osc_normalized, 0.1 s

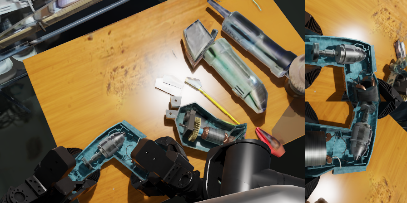R 232 5 8, 44 34 -83, 61 -79 0, 84. L 259 138 19, 27 -54 -79, -89 -45 0, 54. Camera 152 11 905, 23 -7 -97, -28 -96 0

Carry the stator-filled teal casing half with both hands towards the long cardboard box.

[0.000, 0.001, 0.040, 0.000, 0.000, 0.000, 0.07, 0.000, -0.003, 0.039, 0.000, 0.000, 0.000, 0.72]
